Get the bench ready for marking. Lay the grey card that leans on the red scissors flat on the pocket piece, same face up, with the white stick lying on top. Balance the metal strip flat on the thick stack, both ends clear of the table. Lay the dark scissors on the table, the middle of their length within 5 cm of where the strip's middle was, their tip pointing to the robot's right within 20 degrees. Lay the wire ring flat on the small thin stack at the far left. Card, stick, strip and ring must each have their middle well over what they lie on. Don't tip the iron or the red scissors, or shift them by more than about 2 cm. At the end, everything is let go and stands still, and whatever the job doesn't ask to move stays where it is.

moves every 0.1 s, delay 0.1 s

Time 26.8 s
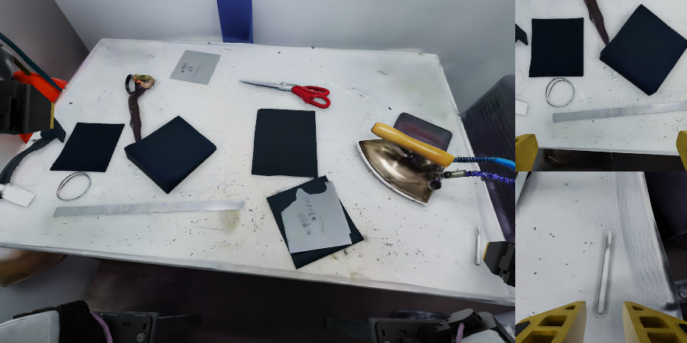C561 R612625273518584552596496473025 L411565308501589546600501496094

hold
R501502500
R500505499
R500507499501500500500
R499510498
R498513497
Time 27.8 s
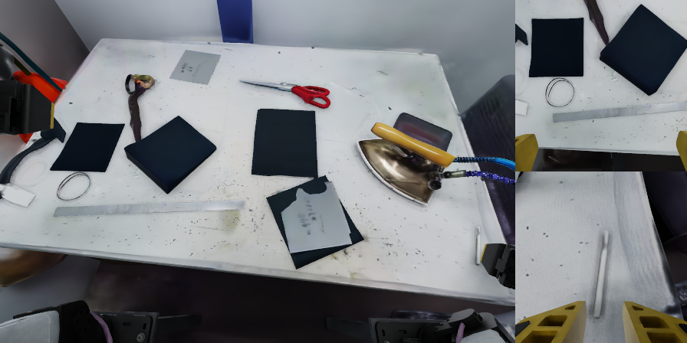C561 R613628272519582554596496472025 L411565308501589546600501496094

R498511499
R498511499
R498512499501500501500
R497513499
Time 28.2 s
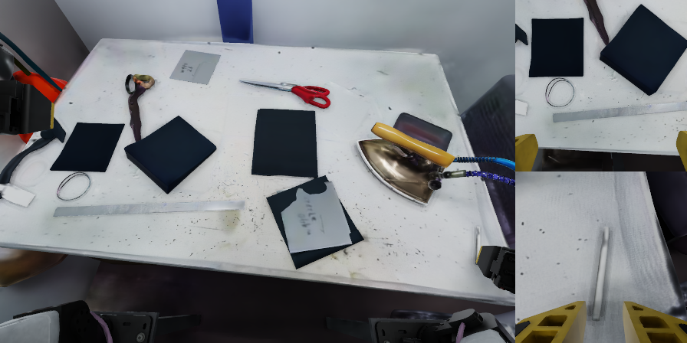C561 R613630272520582554596495473025 L411565308501589546600501496094

R498513499
R498513500
R498513500
R498513500
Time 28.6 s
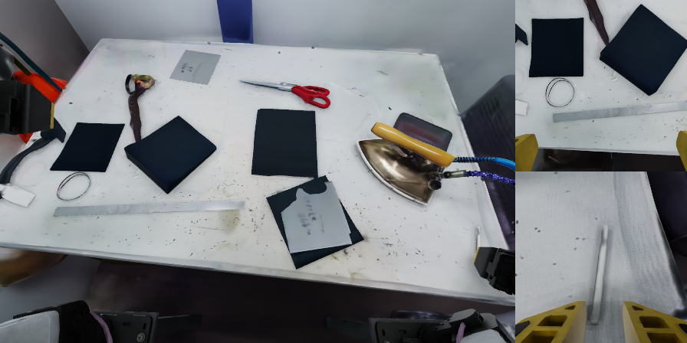C561 R613633272521581555596495472025 L411565308501589546600501496094

R498512500
R497512500
R497513500
R497512500
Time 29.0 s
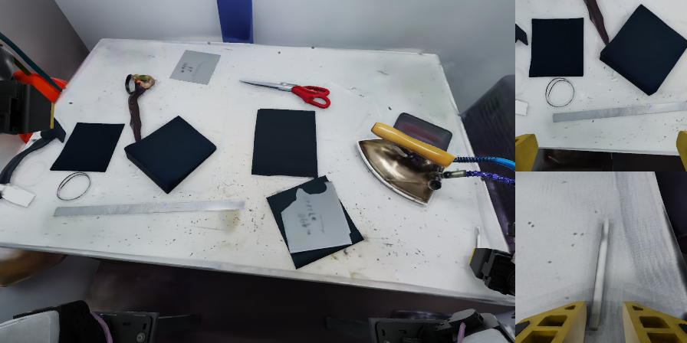C561 R613636272520581555596495472025 L411565308501589546600501496094

R497512499
R497511499
R497511499
R497512499
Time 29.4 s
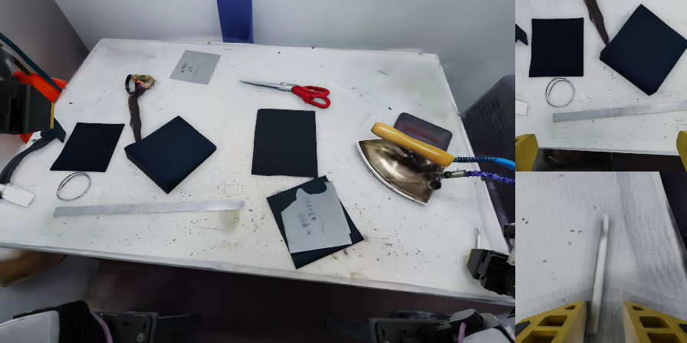C561 R613638272520581555596495472025 L411565308501589546600501496094

R497512499
R500500500500500500500
R500500500500500500500
hold
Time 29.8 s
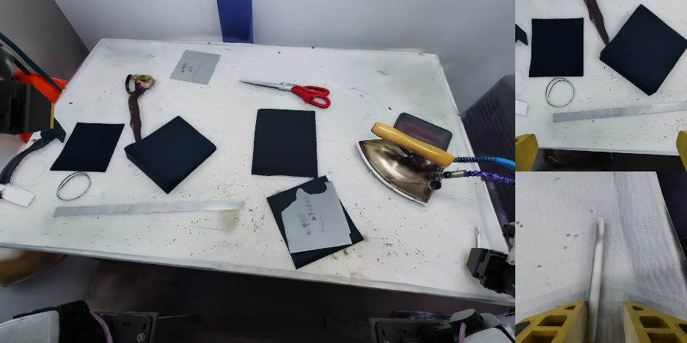C561 R614638273521580556596494473025 L411565308501589546600501496094

R498502499
R498502499
R498502499499500501482
R498502500499500501482
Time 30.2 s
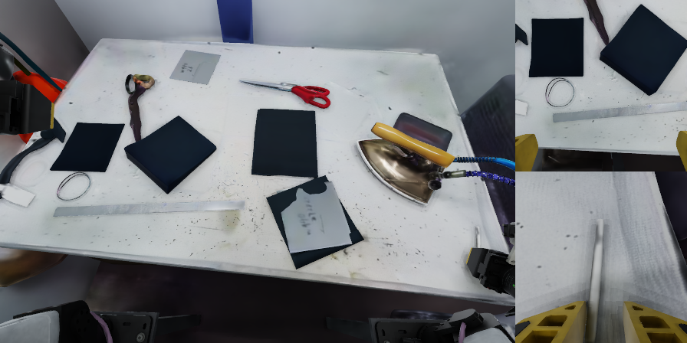C561 R614638273521580556596494473015 L411565308501589546600501496094

R498502500499500501492
R499502499
R499502499
R499502499
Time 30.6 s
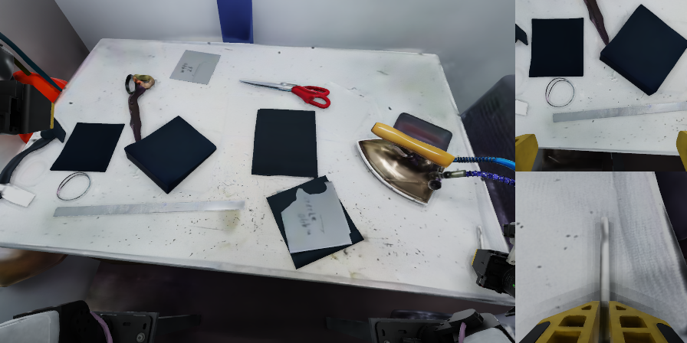C561 R614638273521580556596494473006 L411565308501589546600501496094

R499502499
R499502499
R499502499
R499502499
R499502499
R499502499
R499501498
R499501498
R499502498
R499502498
R499502498
R499502498
R499502498
R499502499
R499502499
R499501499
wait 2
R499501499
R499501499
R499501499
R497490500
R496478500
R492464504
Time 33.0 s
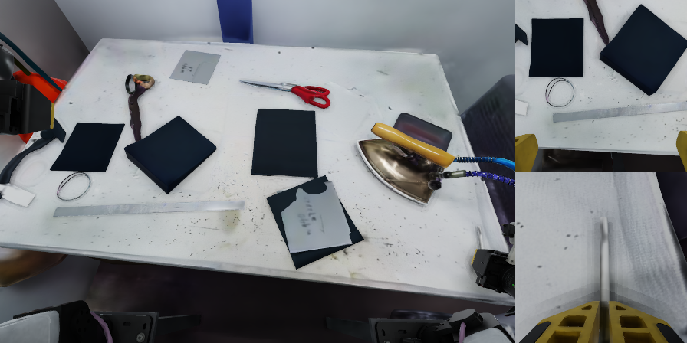C561 R613637272520582554596495472006 L411565308501589546600501496094

R491452510
R488456513503492499500
R486466512503487500500
R481476513502481501500
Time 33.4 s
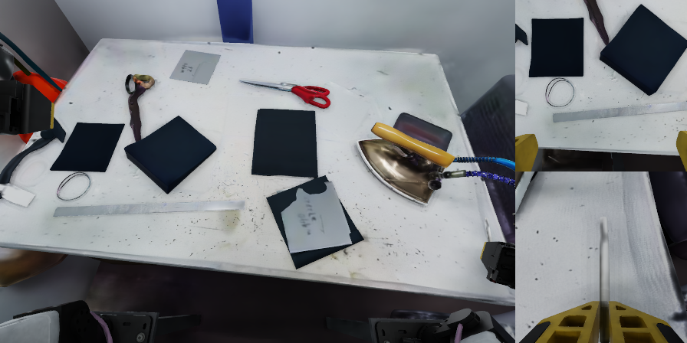C561 R610625274520581555597493476006 L411565308501589546600501496094

R476478518503475500500
R473477523506471499500
R473475526507470498500
R472476526508470498500
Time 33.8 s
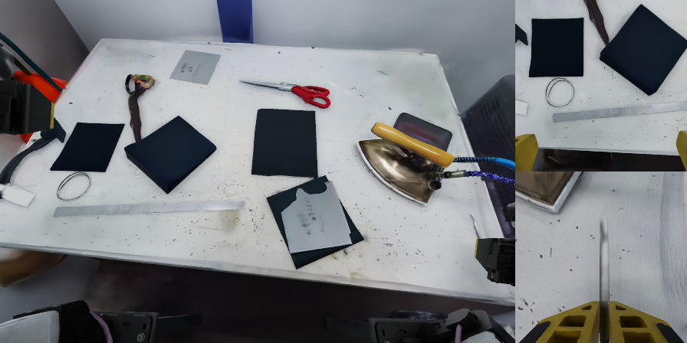C561 R602623277504584555600497498006 L411565308501589546600501496094

R471476527508470498500
R468477527509470498500
R464478528509470498500
R462479528509471499500
